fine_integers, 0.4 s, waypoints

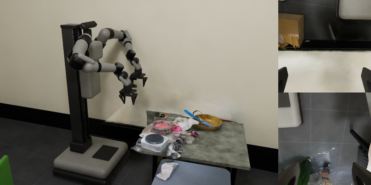R 356 -156 152, 4 5 -100, 100 -6 3, 65. L 303 182 167, -1 0 -100, -100 0 1, 89. Camera 976 -1732 844, -31 89 -34, 94 33 0
35580,-15584,15177,-22706,-21476,-1008,6469,30348,18230,16727,22206,-22155,-178,8919

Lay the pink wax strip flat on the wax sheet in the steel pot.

48641,-6638,9297,-23214,-17501,-5049,6536,30173,18074,16627,22206,-22154,-178,8919
